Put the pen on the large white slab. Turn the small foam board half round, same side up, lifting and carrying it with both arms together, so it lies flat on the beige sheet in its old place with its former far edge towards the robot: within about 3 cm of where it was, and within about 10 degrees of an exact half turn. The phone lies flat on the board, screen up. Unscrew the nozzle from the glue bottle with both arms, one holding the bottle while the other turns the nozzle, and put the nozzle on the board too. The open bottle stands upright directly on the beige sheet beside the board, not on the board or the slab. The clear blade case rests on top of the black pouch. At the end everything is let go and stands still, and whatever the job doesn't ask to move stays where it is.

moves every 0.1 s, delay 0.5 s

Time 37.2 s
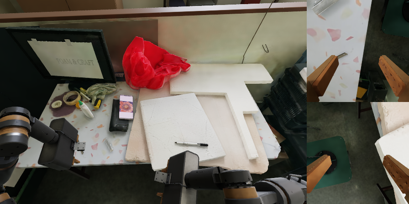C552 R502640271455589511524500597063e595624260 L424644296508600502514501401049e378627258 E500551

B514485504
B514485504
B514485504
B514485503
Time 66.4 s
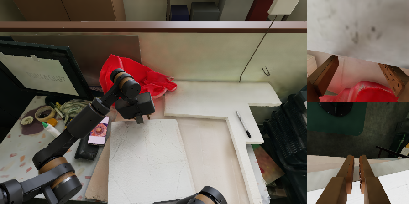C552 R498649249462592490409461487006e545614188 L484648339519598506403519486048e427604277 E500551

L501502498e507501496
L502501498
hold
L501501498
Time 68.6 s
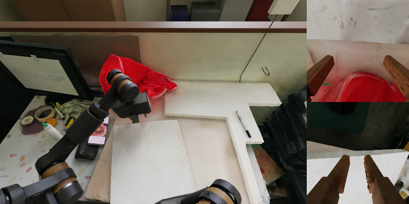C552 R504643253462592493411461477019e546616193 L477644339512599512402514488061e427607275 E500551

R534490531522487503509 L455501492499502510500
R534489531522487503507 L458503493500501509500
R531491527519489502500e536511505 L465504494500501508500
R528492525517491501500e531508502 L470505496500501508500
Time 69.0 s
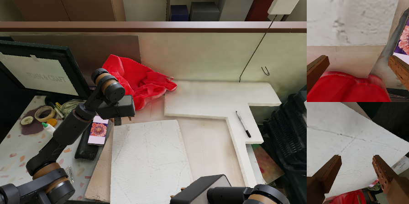C552 R518638266456589515421470447039e559626199 L457642335498600509401499490071e419610275 E500551

R519495517511494501500 L480504498500501505500
R513498510506497501500 L488503498500501503500
R506500504503498500500 L494501499
R502501501
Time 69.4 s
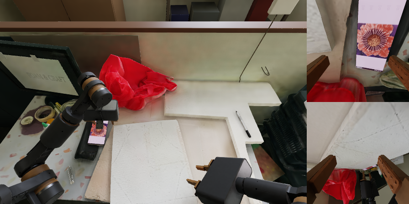C552 R531633280446578533436488424050e577634204 L438642331484598508402485492071e409613274 E500551

hold
hold
hold
hold
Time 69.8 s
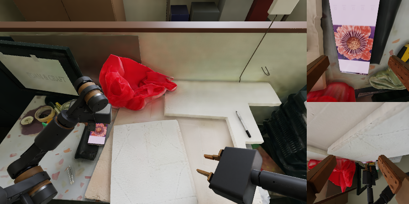C552 R538631286441571539443499418050e586636205 L431644330477597508403478493071e404614274 E500551

L500504501
L501508502498501500500
L501511502
L500512501498500500500
L500510501
L500510501
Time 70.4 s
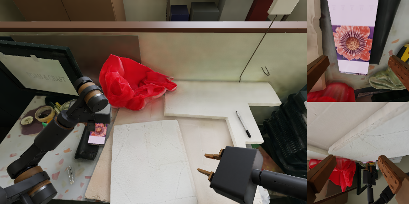C552 R538631287442571540443499418050e586636205 L430644330477597508403477493071e404614274 E500551

L500508500
L500505499
L500503500
hold
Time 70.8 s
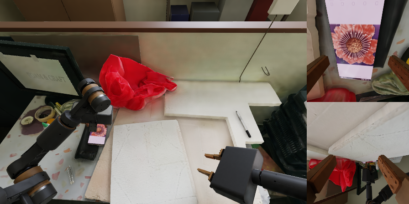C552 R538631287442571540443499418050e586636205 L431648331477597506403477495071e404614273 E500551

hold
hold
L499503500
L498506500
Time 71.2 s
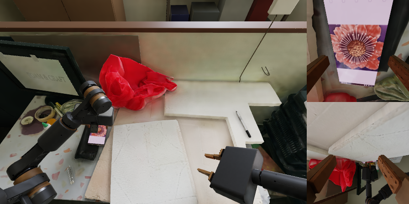C552 R538631287442571540443499418050e586636205 L431650331477597506403477495071e404615273 E500551

L498507500
L498506500
L499505500
L500505500
L502504500
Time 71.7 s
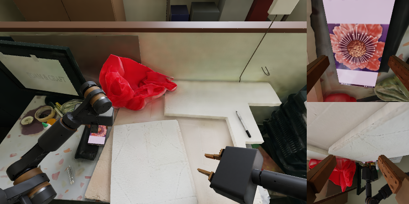C552 R538631287442571540443499418050e586636205 L431651331477597506403477495071e403615273 E500551

L503502500
L503502500500501501500
L502502500500500502500
L500503500500500504500
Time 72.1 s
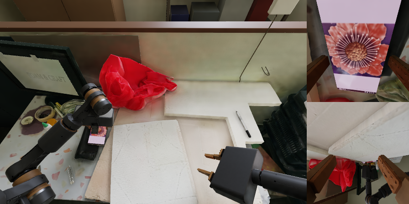C552 R538631287442571540443499418050e586636205 L430654331477597506403477495071e403615272 E500551

L499503500500500506500
L500502500500499506500e510500500
L500502500500499506500e510500500
L500502499500500503500
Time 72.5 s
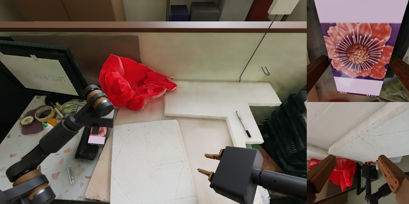C552 R538631287442571540443499418050e586636205 L430655331476597506403476495071e403615272 E500551

hold
hold
hold
hold
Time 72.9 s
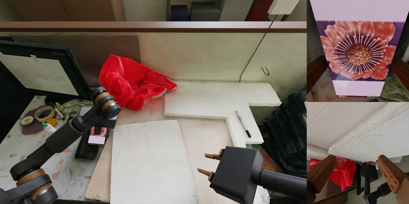C552 R538631287442571540443499418050e586636205 L430656332468594506405468494071e406615272 E500551

L500501500500500500491
L500501500500500500491
L500500500500500500493
L500500500500500500493
L501501500500500500493
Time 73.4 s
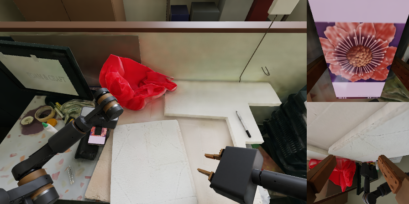C552 R538631287442571540443499418050e586636205 L430656331466594506406466495071e407615272 E500551

hold
hold
hold
hold
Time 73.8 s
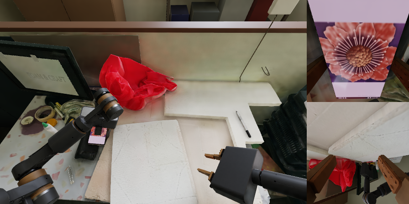C552 R538631287442571540443499418050e586636205 L430656331466594506406466494071e407615272 E500551

L500499499
L500498499
L501494500
L501490500
L502483499
L502477499
L510478494500500498490
L517481489499499496490
L526489482499498493490
L534496477500498492490
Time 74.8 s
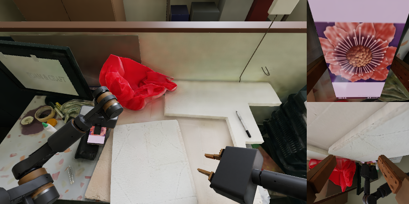C552 R538631287442571540443499418050e586636205 L430653331465594506406466494071e408614273 E500551

L538500474499498492490
L539500473499498491490
L539500472499498491490
L538500472498498491490
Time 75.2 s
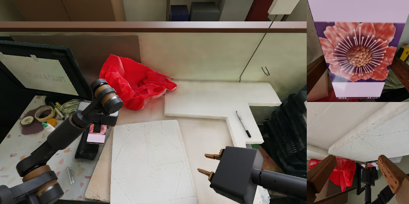C552 R538631287442571540443499418050e586636205 L436644327469595505405470493070e412613274 E500551

L538500473498498491490
L538500473499497491490
L533503476499498493490
L528506479499499494490
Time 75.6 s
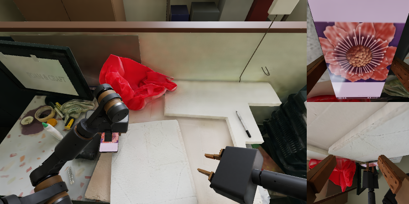C552 R538631287442571540443499418050e586636205 L452643316482598503402482490070e422616267 E500551

L517510487499499496490
L508513493
L503512497
L500509499
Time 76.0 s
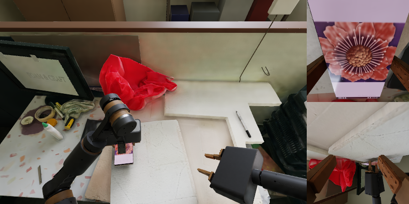C552 R538631287442571540443499418050e586636205 L468643305494600501401495486070e431619260 E500551

L500505500
L500503499
L500502500500500499514
hold
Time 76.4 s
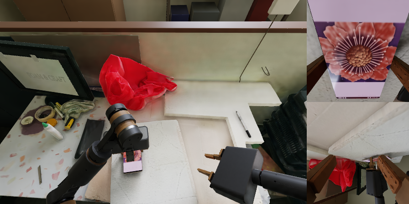C552 R538631287442571540443499418050e586636205 L475647300500600501401500485070e434621255 E500551

hold
hold
hold
hold
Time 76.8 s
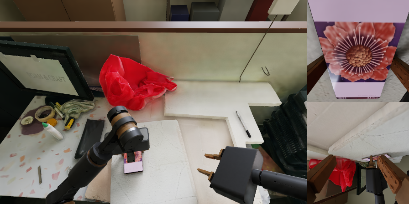C552 R538631287442571540443499418050e586636205 L475648301500600501401500484071e433622254 E500551

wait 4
L500499499
L500498499
L500495500
L500493500
L497490499500499500500
L493486498501498500500
L482488496502496501500
L472490493502494501500
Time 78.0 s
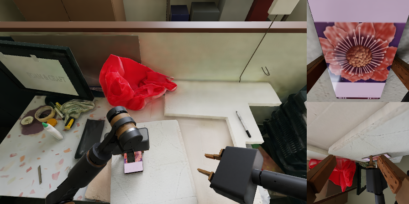C552 R538630287442571540443499418050e586636205 L475648300500600501401500484072e433622254 E500551

L459495488503491501492
L451500486504488501492
L447504484504488501488
L445504484504488502491
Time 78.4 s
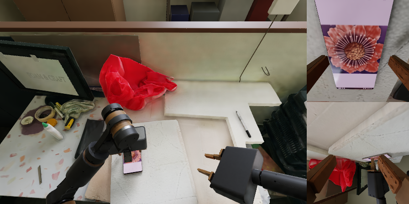C552 R538630287442571540443499418050e586636205 L472643299500600501402500482072e433622254 E500551

L445505484504489502500
L446506484504490501500
L450508485503492501493
L453509486502495501493
